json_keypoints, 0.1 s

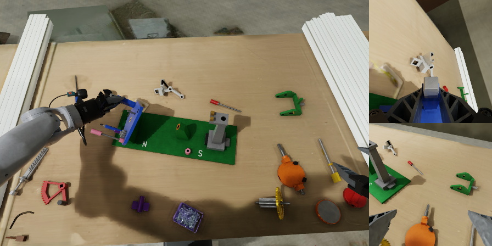R 252 -398 235, 74 32 -59, 40 -91 1, 82. L 533 206 107, 55 -76 -35, -11 -48 87, 16. Camera 101 15 757, 46 -2 -89, -5 -100 0
{"right": {"points": [163.3, -435.8, 305.8, 231.8, -350.9, 234.5, 273.1, -444.2, 236.0]}, "left": {"points": [466.6, 296.5, 149.1, 530.7, 196.9, 122.6, 534.6, 214.3, 91.3]}}

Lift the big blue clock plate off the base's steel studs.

{"left": {"points": [468.4, 300.9, 151.9, 533.8, 205.5, 118.4, 536.0, 215.2, 101.0]}}
